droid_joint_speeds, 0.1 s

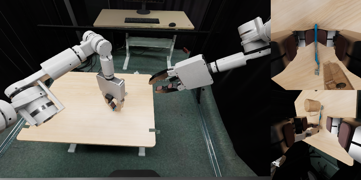R joints 30 87 78 74 -107 -66 142, 570 -115 203, 22 76 -61, -18 -58 -79, 61. L joints -149 -99 142 -53 142 -99 -16, 547 125 8, 1 1 -100, 53 85 1, 15. Torso joints 138. Base. Camera 63 -2 732, 67 -1 -74, -1 -100 1

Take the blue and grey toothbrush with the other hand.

[0.00, 0.00, 0.00, 0.00, 0.00, 0.00, 0.00, 0.40, -0.12, 0.00, -0.04, -0.05, -0.06, -0.14, -0.03, 0.86, 0.000, 0.000, 0.000, 0.00]
